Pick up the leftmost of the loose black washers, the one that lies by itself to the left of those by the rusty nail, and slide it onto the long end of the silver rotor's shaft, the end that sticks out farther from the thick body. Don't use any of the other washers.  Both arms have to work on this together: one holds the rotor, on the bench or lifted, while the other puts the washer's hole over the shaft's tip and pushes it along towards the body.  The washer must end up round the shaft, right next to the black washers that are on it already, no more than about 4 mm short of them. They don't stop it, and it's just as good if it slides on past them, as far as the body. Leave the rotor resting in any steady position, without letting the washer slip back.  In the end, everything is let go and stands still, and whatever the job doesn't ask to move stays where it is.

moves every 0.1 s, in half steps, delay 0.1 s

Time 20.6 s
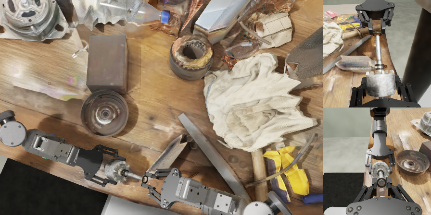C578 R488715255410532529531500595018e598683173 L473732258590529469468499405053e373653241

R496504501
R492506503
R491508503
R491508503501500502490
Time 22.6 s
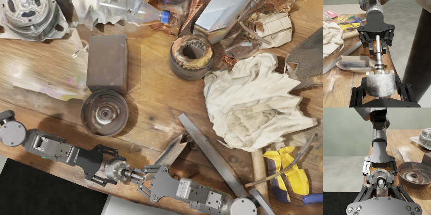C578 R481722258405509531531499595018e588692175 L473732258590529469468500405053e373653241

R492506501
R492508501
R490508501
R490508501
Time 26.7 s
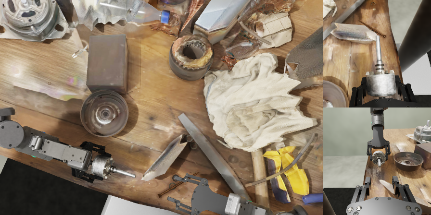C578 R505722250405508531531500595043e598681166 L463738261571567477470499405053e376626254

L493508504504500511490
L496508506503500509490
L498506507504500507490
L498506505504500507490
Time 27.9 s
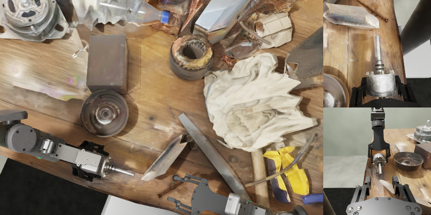C578 R505722250405508531531500595043e598681166 L461743262557580482470499404053e377626254

L499504503
hold
hold
hold
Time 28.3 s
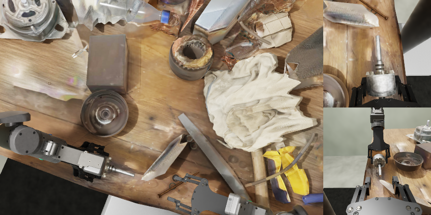C578 R505722250405508531531500595043e598681166 L461744262555582483470500404053e376628253

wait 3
L499512503e492520490
L498538505e481564469
L501558504e477598453
L505552502e486584458
L507524502e495542480
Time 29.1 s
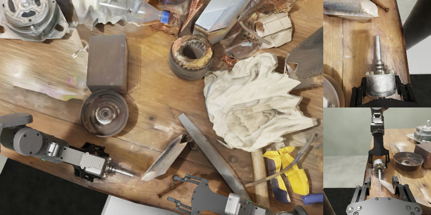C578 R505722250405508531531500595043e598681166 L460752262554582483470500405053e373638248

L503504503
hold
hold
hold
L498502501498498501515
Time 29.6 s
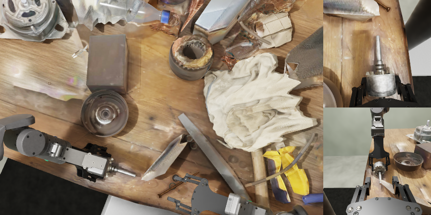C578 R505722250405508531531500595043e598681166 L461753262555582483470500405053e373642246

L498502501498498501515
L496496501500500500512
L492490503
L482462504
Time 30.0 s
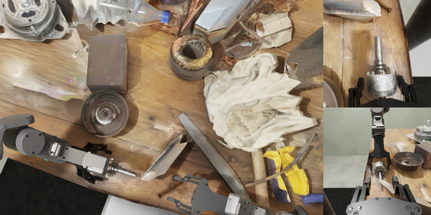C578 R505722250405508531531500595043e598681166 L461752263555582483471500404066e374639248

L472436505
L462422507
L458416506
L472448505
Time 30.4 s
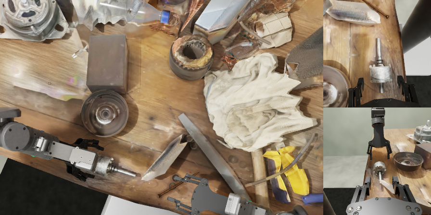C578 R505722250405508531531500595043e598681166 L457739264556581483471500404066e379619255

L486486503e506476492
Le493504492
hold
hold
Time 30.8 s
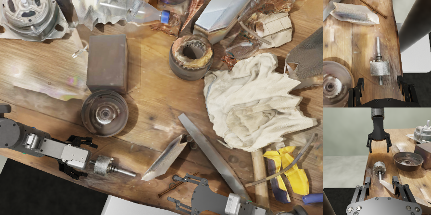C578 R505722250405508531531500595043e598681166 L454734265555582483471500404066e382610256

L497502499
hold
hold
hold
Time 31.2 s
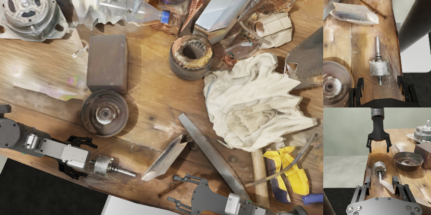C578 R505722250405508531531500595043e598681166 L454735265555582483471500404066e382610256

hold
hold
hold
hold
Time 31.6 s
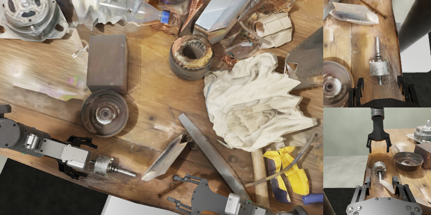C578 R505722250405508531531500595043e598681166 L454735265555582483471500404066e382610256

hold
hold
hold
hold
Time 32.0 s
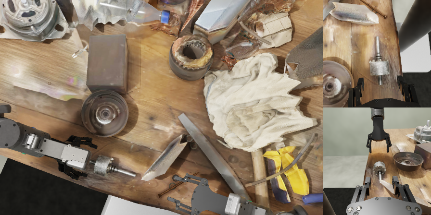C578 R505722250405508531531500595043e598681166 L454735265555582483471500404066e382610256

done
